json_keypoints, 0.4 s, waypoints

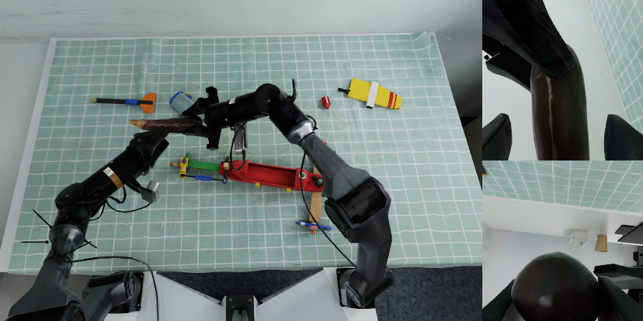R 362 117 242, 6 85 -53, -99 -2 -14, 41. L 323 174 250, 73 -66 -18, -4 23 -97, 54. Camera 6 0 928, 36 -1 -93, -2 -100 0
{"right": {"points": [355.0, 15.6, 305.5, 392.4, 118.0, 246.8, 332.0, 116.8, 238.0]}, "left": {"points": [235.1, 253.0, 271.9, 321.3, 182.3, 214.2, 323.9, 165.4, 286.2]}}

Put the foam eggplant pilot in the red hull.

{"right": {"points": [355.0, 15.6, 305.6, 390.9, 118.0, 246.6, 333.4, 116.8, 238.3]}, "left": {"points": [243.3, 248.5, 269.2, 330.4, 179.1, 211.0, 333.2, 161.8, 283.2]}}
